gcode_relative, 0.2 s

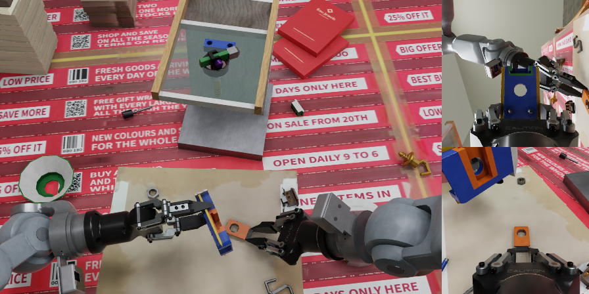R 428 -67 10, 35 60 -72, 86 -50 1, 21. L 428 10 133, 3 -99 10, 8 -10 -99, 64. Camera 126 24 840, 51 -6 -86, -11 -99 0

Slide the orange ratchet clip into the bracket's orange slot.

T1 G91 G1 X0.0 Y-0.5 Z0.1 A0.1 B-0.3 C0.0 S4.8
T2 G91 G1 X0.0 Y0.0 Z0.0 A0.0 B0.0 C0.0 S48.3
